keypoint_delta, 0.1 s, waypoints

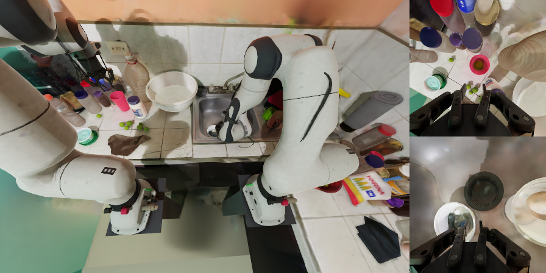R 156 838 557, -11 97 20, 97 15 -21, 30. L -532 497 624, 0 100 0, 79 0 61, 46. Camera 882, 3 85 53, 100 -3 0

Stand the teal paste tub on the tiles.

R506454493497500501506501499 L487522463503500502497500496
